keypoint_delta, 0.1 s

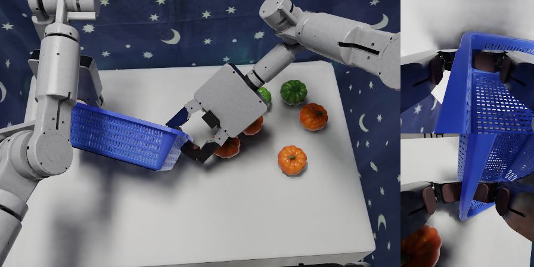R -70 950 364, -69 62 -37, -66 -32 68, 3. L -347 1004 465, -5 98 -18, 98 2 -18, 4. Camera 1018, 0 92 40, 100 0 0

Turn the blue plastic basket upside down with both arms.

R501500500502502497496499503 L500500500495500501503500499
